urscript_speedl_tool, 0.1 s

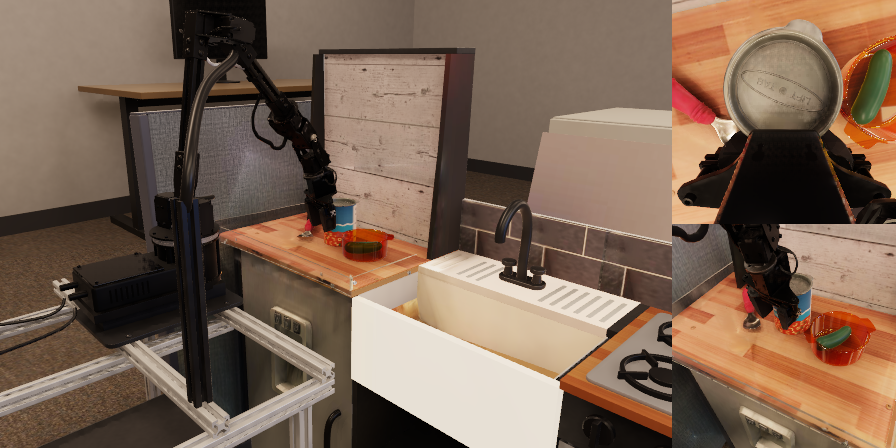R -25 299 1006, 18 98 12, 50 1 -86, 42. Camera 346, 0 29 96, 100 0 0

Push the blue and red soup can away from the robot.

speedl(in_tool([0.027, -0.002, 0.003, -0.04, -0.07, 0.05]), a=5)
rq_move(62)
